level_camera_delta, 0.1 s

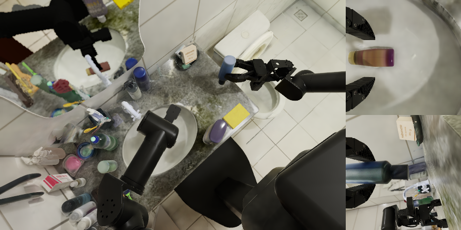R 223 765 345, -99 -11 -4, 7 -23 -97, 47. L -46 970 89, -1 100 1, 87 1 -49, 80. Camera 912, 0 98 20, 100 0 0

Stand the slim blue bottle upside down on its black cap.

R509527483520505501455 L498500500500500500501
